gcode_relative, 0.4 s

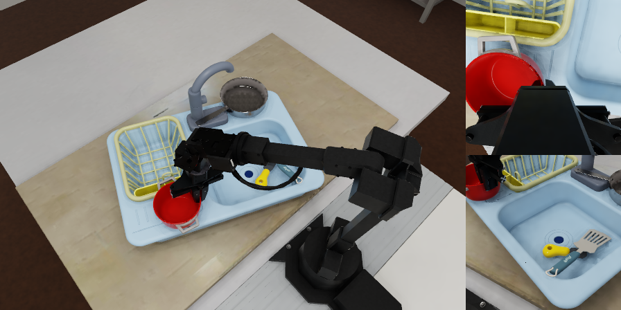R 234 129 119, 0 9 -100, -22 -97 -8, 4. Camera -57 286 736, 43 -36 -83, -64 -77 0

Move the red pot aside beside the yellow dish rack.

G91 G1 X-0.9 Y0.6 Z-0.3 A-0.1 B0.3 C0.0 S23.5
